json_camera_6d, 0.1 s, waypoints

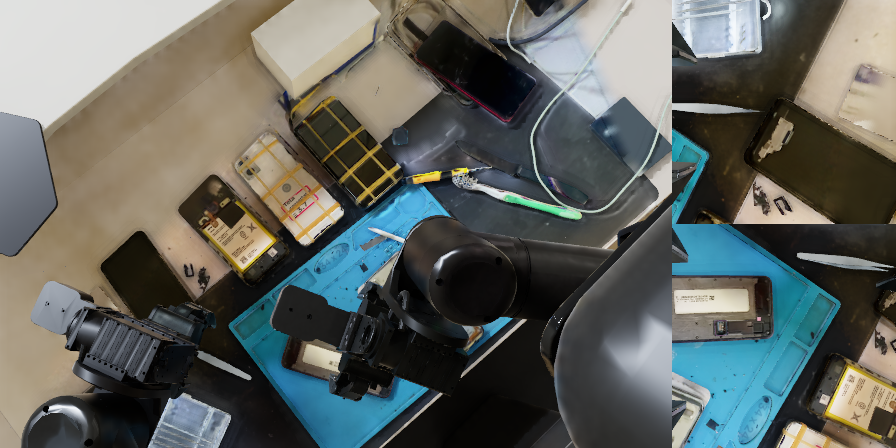R 20 143 851, -24 10 97, 35 -92 19, 96. L -179 159 851, 12 22 97, 38 -91 16, 72. Camera 935, 0 -18 -98
{"right": {"position": [0.020, 0.143, 0.851], "rotation": [-0.907, -0.378, -0.185, 0.345, -0.920, 0.186], "gripper": 0.096}, "left": {"position": [-0.179, 0.159, 0.851], "rotation": [-0.917, -0.351, 0.192, 0.381, -0.911, 0.155], "gripper": 0.072}}

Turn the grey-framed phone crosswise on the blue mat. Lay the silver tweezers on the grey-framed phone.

{"right": {"position": [0.016, 0.153, 0.851], "rotation": [-0.910, -0.371, -0.185, 0.339, -0.923, 0.183], "gripper": 0.096}, "left": {"position": [-0.179, 0.162, 0.852], "rotation": [-0.908, -0.356, 0.219, 0.393, -0.906, 0.157], "gripper": 0.072}}
